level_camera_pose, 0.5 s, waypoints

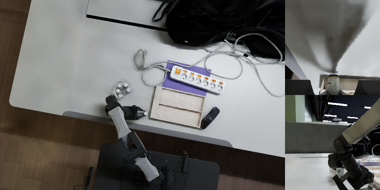R -8 1461 0, 59 81 -2, 3 0 100, 20. Camera 1508, -1 100 7, 100 1 0
R498865250559581498503500600020

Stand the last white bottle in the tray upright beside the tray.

R497866251559581499501500600008
